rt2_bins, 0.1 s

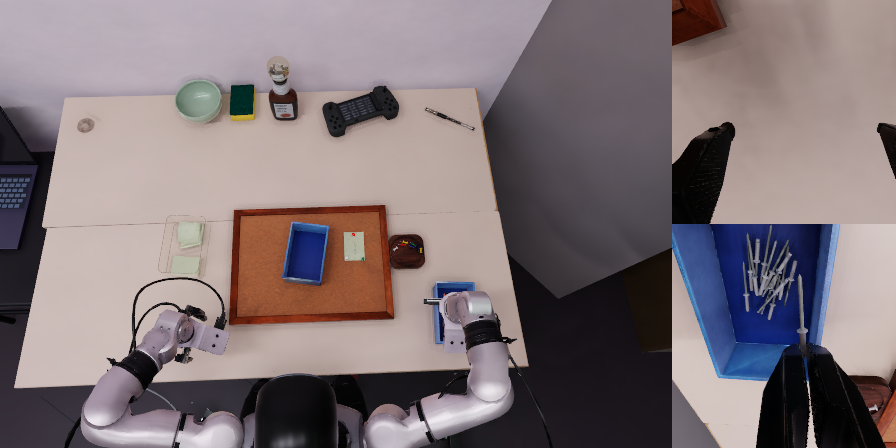R 246 -313 93, 13 -9 -99, 4 100 -8, 3. L 201 256 73, -1 0 -100, -96 27 2, 81. Camera 67 -46 1130, 35 -2 -94, -3 -100 1

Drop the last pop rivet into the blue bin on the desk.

0 128 122 121 127 125 119 255 128 128 128 128 128 128 1
